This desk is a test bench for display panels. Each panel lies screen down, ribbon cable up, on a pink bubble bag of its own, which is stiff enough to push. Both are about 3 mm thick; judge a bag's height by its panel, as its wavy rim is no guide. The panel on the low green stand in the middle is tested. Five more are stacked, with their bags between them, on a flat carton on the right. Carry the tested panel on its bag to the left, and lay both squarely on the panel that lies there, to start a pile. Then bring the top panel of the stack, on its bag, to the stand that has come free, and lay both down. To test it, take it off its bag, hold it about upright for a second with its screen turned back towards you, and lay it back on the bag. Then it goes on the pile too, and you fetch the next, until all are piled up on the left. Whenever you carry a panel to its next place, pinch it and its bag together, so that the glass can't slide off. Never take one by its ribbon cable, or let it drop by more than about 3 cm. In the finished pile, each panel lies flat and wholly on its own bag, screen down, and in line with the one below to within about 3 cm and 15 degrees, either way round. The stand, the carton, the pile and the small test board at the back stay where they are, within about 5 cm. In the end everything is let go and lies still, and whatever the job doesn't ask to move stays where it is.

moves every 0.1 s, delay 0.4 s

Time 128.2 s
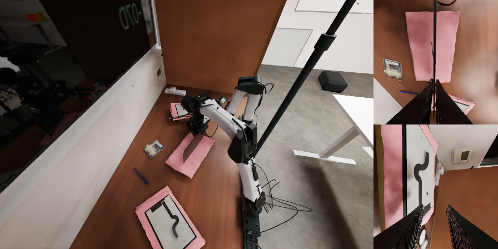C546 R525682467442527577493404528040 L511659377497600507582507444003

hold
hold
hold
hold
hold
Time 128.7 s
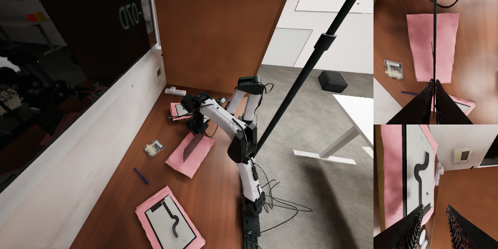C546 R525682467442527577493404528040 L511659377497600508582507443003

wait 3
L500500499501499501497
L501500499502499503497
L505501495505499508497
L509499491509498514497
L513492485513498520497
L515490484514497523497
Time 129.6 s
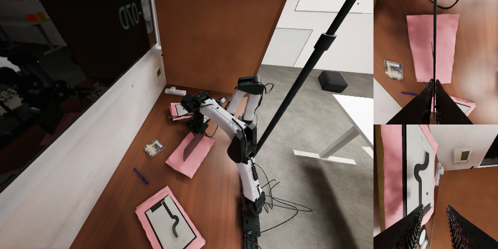C546 R525682467442527577493404528040 L511659378498600508582507443003

L517496484513497523497
L515505484512496523497
L512512484511495523497
L510514484511494523497
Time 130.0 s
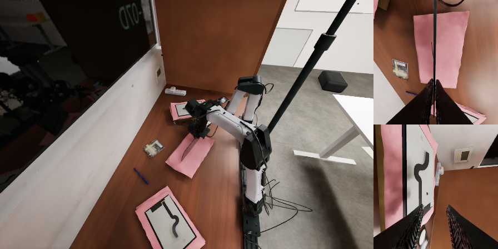C546 R525682467442527577493404528040 L511662377484596521580525445003

L508516484511494523497
L507517484511493523497
L505519485511493524497
L503521486511493524497
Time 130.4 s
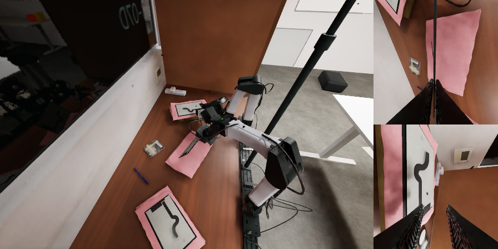C546 R525682467442527577493404528040 L516665376461584538570554453003

L501524486509493522497
L500526485507493521497
L500525486502494515497
L501529484497495509497
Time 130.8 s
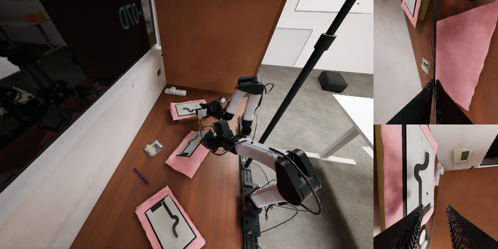C546 R525682467442527577493404528040 L518671376441563551554577467003

L501522486496496506497
L501515490498496504497
L502510492498497503497
L502507492499497502497
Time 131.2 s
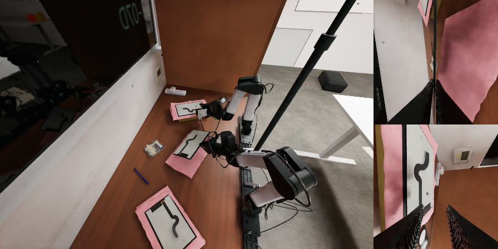C546 R525682467442527577493404528040 L518678375429543555538590479003

L502504492
L502503492
L502503492
L502503492
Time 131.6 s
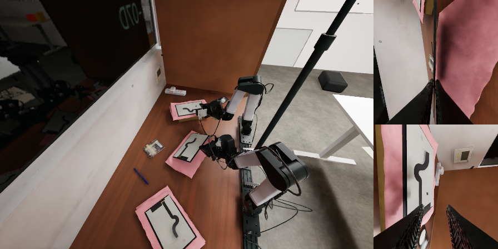C546 R525682467442527577493404528040 L517682374427542554536591478003

L502503492
L503502493
L502504494499498501517
L501504497500499501517
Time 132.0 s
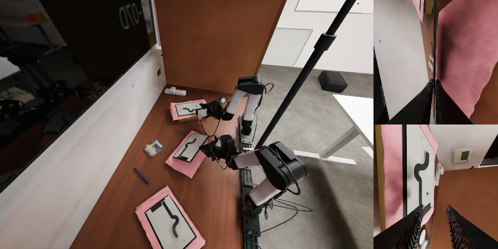C546 R525682467442527577493404528040 L517683374427542553536591478003

L501508497500499500512
L503515496
L506522495
L508527494
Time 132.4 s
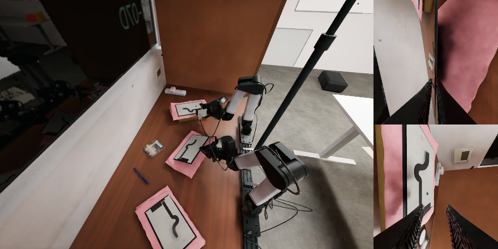C546 R525682467442527577493404528040 L518683373425541552535591478013

L508530494
L507529493
L505521494
L504513495
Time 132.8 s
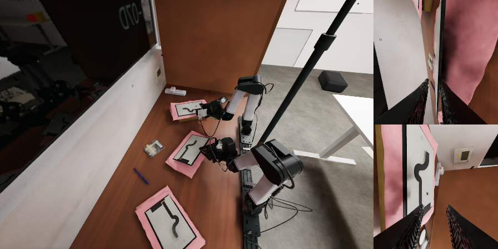C546 R525682467442527577493404528040 L518687372425540553534592479019

L507506494
L511502492
L513500491501500499500
L513495491503500500500
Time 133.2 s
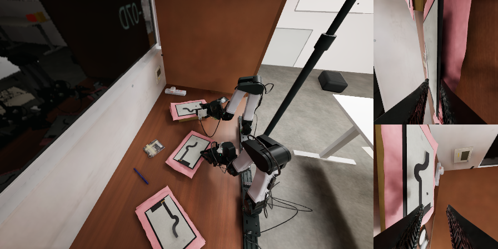C546 R525682467442527577493404528040 L520694371425541552534591477019

L513490491504502502500
L513489490505503502500
L510492492504503502500
L507494495502503501500
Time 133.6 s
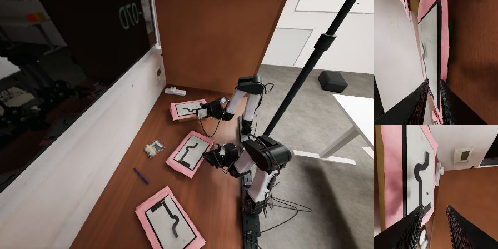C546 R525682467442527577493404528040 L524696369426542552534591475019

L504496498
L503496500
L503498500
L503499500
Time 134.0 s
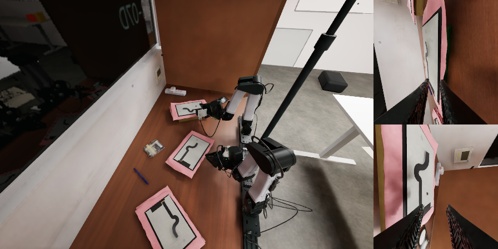C546 R525682467442527577493404528040 L527694366426539555532592478019

L503499500
L503499500
L502498500
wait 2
L501502500
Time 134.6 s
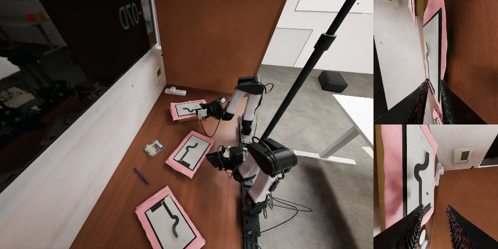C546 R525682467442527577493404528040 L528693365426538556531593478019

L501502500
hold
hold
L500505500499500500518
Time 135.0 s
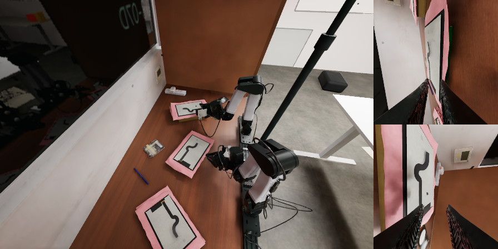C546 R525682467442527577493404528040 L528692365426537557531593479019

L500508500499500500518
L500518500499500500508
L500527499
L499527499497500499500
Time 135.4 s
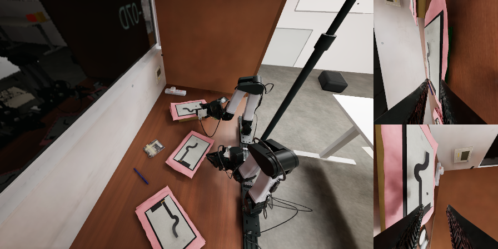C546 R525682467442527577493404528040 L528693366427537557531593479024

L497521500496500499500
L490509507
L483504512
L478500517
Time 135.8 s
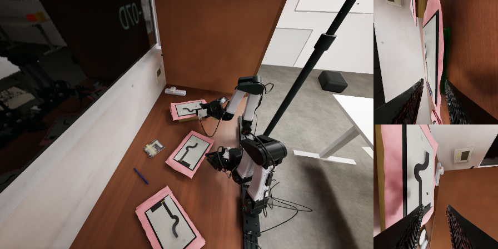C546 R525682467442527577493404528040 L528695366426536558530593481036

L478501517
L484503513
L489503510
L492503506
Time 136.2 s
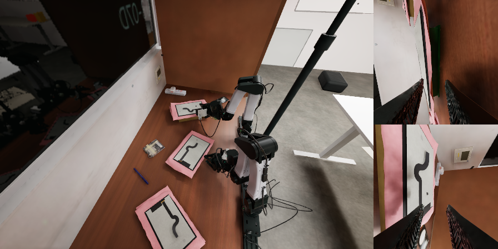C546 R525682467442527577493404528040 L526701367427539557531592477036

L493502505
L494502503
L494502503
L494502503501499500463
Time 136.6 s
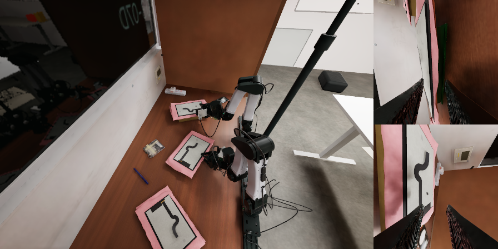C546 R525682467442527577493404528040 L522701370428538557531592477036

L494501503501498500463
L495499502500499500487
L498500500498499499488
L498488500499499499489
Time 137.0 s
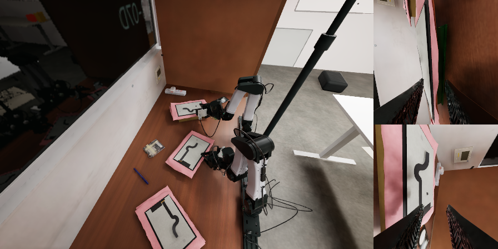C546 R525682467442527577493404528040 L522700371428538558531592477025

L497476500500500500489
L495464501
L493457503
L492454505503500502490
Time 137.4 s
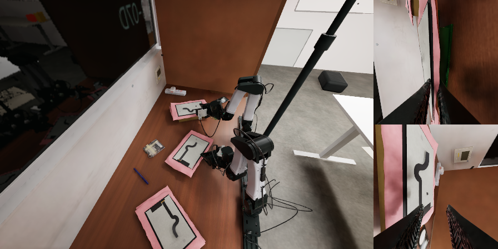C546 R525682467442527577493404528040 L521699372427537557531593479012

L491454507503500503490
L494458507503500503492
L495458507505500503493
L495463506506500504493
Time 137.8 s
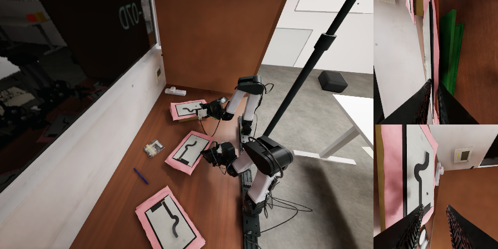C546 R525682467442527577493404528040 L520691372428541556533591475009

L494465507508499504493
L495472507507499504494
L495477506506499503494
L495478506506499503494
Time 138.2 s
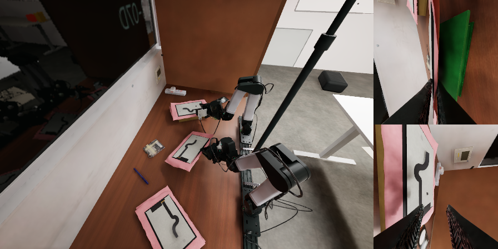C546 R525682467442527577493404528040 L519684371429544555534590471007

L495477506507499504494
L495477506507499504494
L495477506507499504494
L495479506507499503494
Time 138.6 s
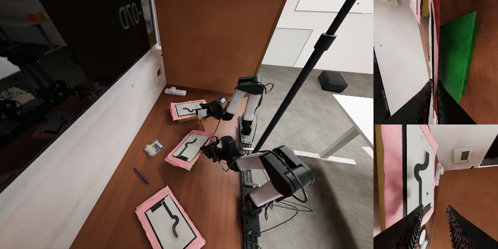C546 R525682467442527577493404528040 L519682372429544555534590472007

L497486504504499502494
L499495501
hold
hold
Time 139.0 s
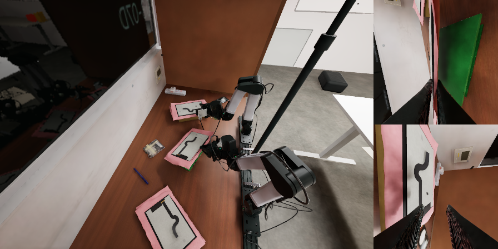C546 R525682467442527577493404528040 L518679373428541556532591475007

hold
L497500496500498500494
L494499494500496500494
L478497478500488501494
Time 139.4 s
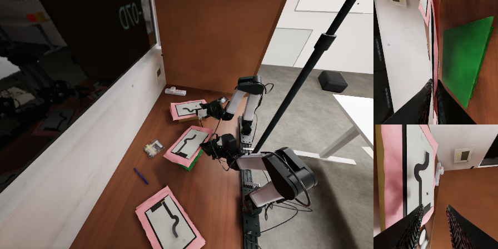C546 R525682467442527577493404528040 L518677374428539557531592477007

L465495464500480501494
L452495442500470501494
L447495428501464502494
R498499497 L449495416501459503494
R495499493 L456498410500458502494
R488502481 L468501405500457502494
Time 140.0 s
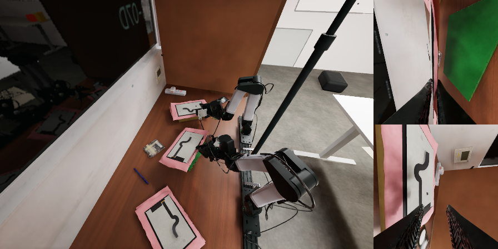C546 R525682467442527577493404528040 L510675366420538547533593481007

R483503472 L476503403500457502494
R483509470500503502500 L487506402500457502494
R486514474500505502500 L496511402500458501494
R493511487500507502500 L506521415500463501494
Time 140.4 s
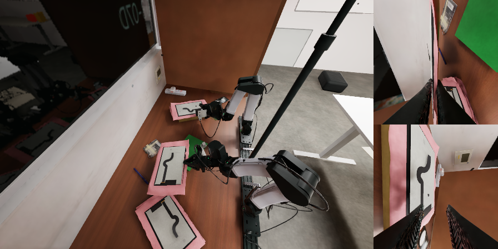C546 R523682464441527576491404528040 L493673340407535510534594497007

R496503497500507503500 L512532428499468499494
R498497504500506504500 L515547452498479497494
R498498504500505503500 L515554469497487495494
R497499503500504503500 L515553483497493493494
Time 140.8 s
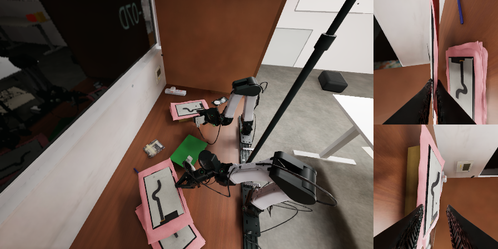C546 R518687452438529573488405527040 L485671310410530468527595513006

R496499502500503502500 L515548488497496492494
R496499502500502502500 L514535490497497493494
R497499501 L514525491497497494494
L513519491497498494494
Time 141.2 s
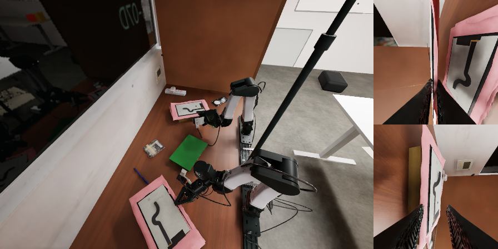C546 R518687452441528575490404528040 L485680296418527450519596520006

L513516492498498495494
L513517492497498494494
L513516492497498494494
L513516492497498494494
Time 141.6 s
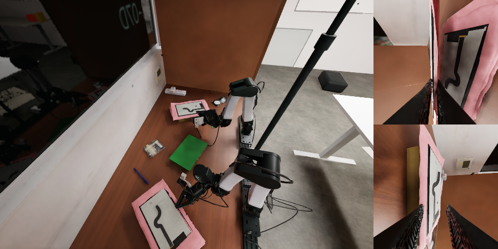C546 R518687452441527576492404528040 L486686296419528449521596520006

L510513493498498496494
L506508496499498498494
L503503497
hold
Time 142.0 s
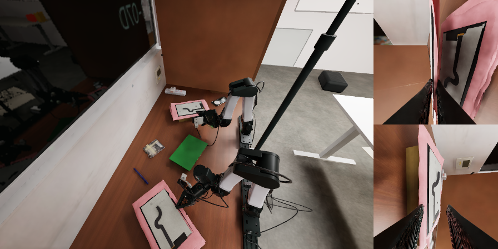C546 R517687452442527577493404528040 L486687295419529449522596520006

hold
hold
hold
hold
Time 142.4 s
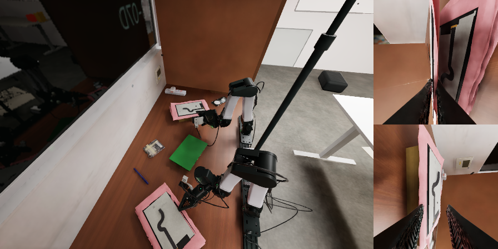C546 R517687452442527577493404528040 L489690294421531447525595518006

R500503500 L499503500
R500507500 L498506500
R500518500 L498512500500500499515
R501526500 L498515500499500498515
R502525501500499497500 L499514501500500498511
R502518501500499497500 L500514502
R500508504 L499511503
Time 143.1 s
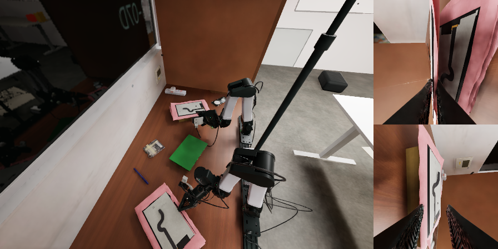C546 R517688452441525577495404528040 L488691293421530446523595519008

R499504508 L499511504
R497502511 L500507505
R497502514 L501505506
R498503511501498497500 L506502510
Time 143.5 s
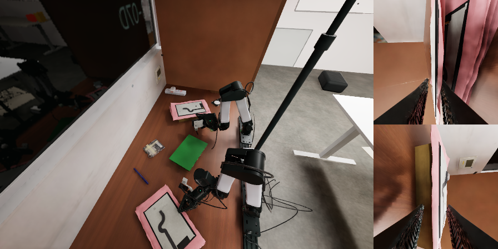C546 R517694452441526577494404528040 L489695293422531445525595519020

R498503507501497497500 L512501515
R499503503500497497500 L516501517
R499503502500498497500 L516496517
R500502502 L510487512502500504500
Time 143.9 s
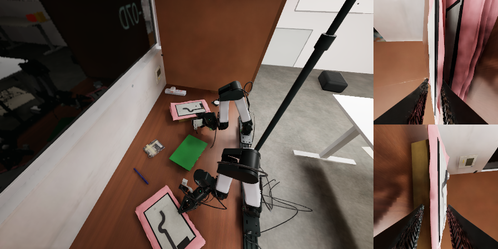C546 R517694455442525577495404528040 L489697293423531444524595519020

R500502502 L506482508502500504500
R501502502500499498460 L503479505502500503500
R501501502500499498460 L501479505
R501500501500499499486 L499484506502501503500
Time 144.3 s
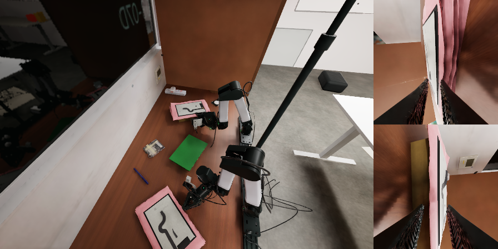C546 R516695456441525577495404527040 L494698297423532445528595517020

L498490507502501503500
L498496507
L497497507
R501499499 L497497507
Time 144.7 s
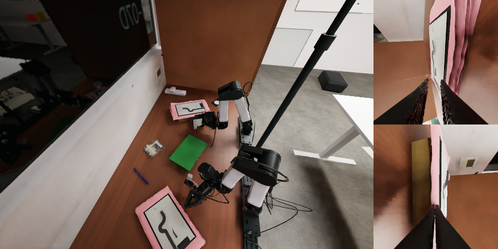C546 R516695456441526576493404528001 L496692297423531444525595518020

R502499497 L497497507
R503498490 L497497506
R505498484 L496497505
R507497480 L496497504
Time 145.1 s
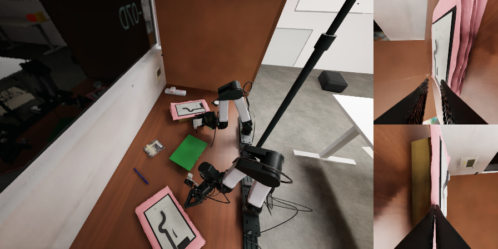C546 R516695457441526576493404528001 L496691297423530443524595518020

R507497476 L497498503
R507497482 L499499502
R506498487
R504498492
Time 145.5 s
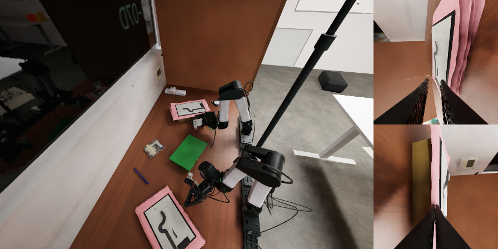C546 R516695455441527576492404527001 L496691298423530444524595518020

R504498494
R503498495
R503498496
R503499496
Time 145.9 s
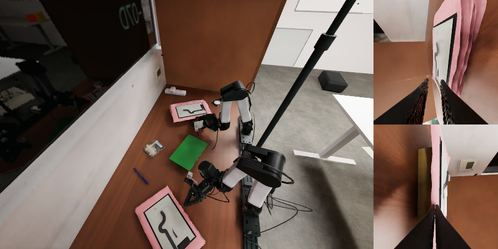C546 R517694450441527576491404527001 L495690299422530445524595518020

R503500496
R503502497500501501532
R503504498500501500532
R502504499500501501519
R502504501
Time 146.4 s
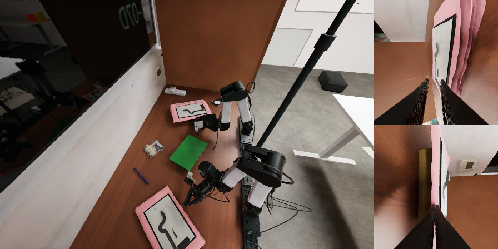C546 R517694450440527576492404528001 L495690299422530445524595519020

R503505501
R503506501
R503505501
R503505501
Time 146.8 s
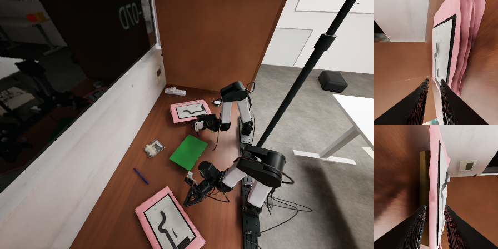C546 R517694449440527575492404528032 L495690299422530445524595519020

R503504501
R502502501
hold
hold
